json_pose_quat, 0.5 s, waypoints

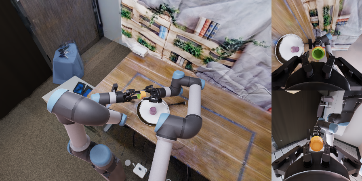R 466 254 252, -75 61 26, -64 -76 -10, 46. L 431 286 267, 75 -61 -26, 13 -25 96, 65. Camera -93 -58 1262, 46 31 -83, 56 -83 0
{"right": {"position": [0.466, 0.254, 0.252], "rotation": [0.303, -0.586, 0.171, 0.732], "gripper": 0.046}, "left": {"position": [0.431, 0.286, 0.267], "rotation": [0.534, 0.734, 0.300, 0.294], "gripper": 0.065}}

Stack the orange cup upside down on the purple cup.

{"right": {"rotation": [0.303, -0.585, 0.171, 0.733], "gripper": 0.006}, "left": {"position": [0.429, 0.285, 0.268], "gripper": 0.041}}
